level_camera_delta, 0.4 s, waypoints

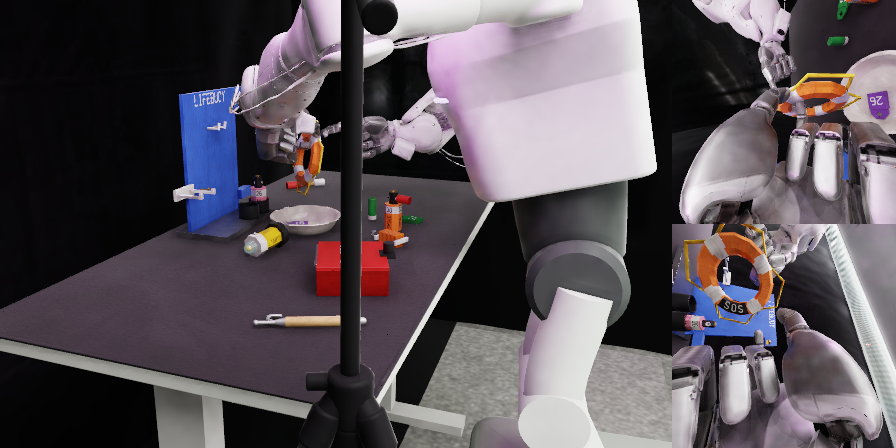R -4 197 1379, -67 -4 -74, 67 -45 -58, 39, tips -54 -71 197, -49 -119 197, -28 -78 95, -8 -81 90, 11 -88 80. L -47 197 1271, 74 33 59, -58 76 30, 15, tips -45 87 187, -47 115 190, -28 84 91, -7 86 85, 10 93 75. Camera 391, 0 28 96, 100 0 0

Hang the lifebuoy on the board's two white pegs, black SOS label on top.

R499460514549488530502t500500500 L447470496540490468485t500499500i500500500
